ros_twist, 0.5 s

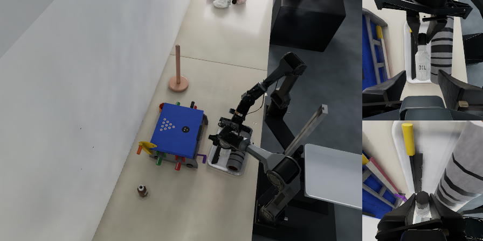R 227 -40 95, 19 50 -84, -98 13 -14, 25. L 243 50 154, -7 -30 -95, -99 14 3, 62. Camera 316 639 1234, 13 -52 -84, -97 -25 0

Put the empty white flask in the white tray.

right_twist: {linear: {x: 0.000, y: 0.000, z: 0.000}, angular: {x: 0.00, y: 0.00, z: 0.00}}
right_gripper: {position: 0.000}
left_twist: {linear: {x: -0.006, y: -0.028, z: -0.089}, angular: {x: 0.00, y: 0.00, z: 0.00}}
left_gripper: {position: 0.062}
